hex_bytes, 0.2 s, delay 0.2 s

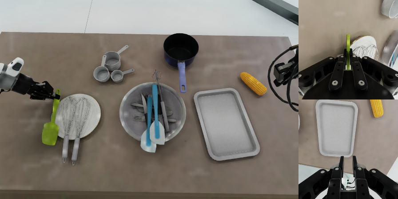R 389 477 298, 0 100 0, 98 0 22, 20. L -408 749 383, 65 76 -3, 76 -64 11, 9. Camera 790, 0 89 45, 100 0 0

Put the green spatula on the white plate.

800800800800800800C5E7FB7FC7F87FF8027F5BC0
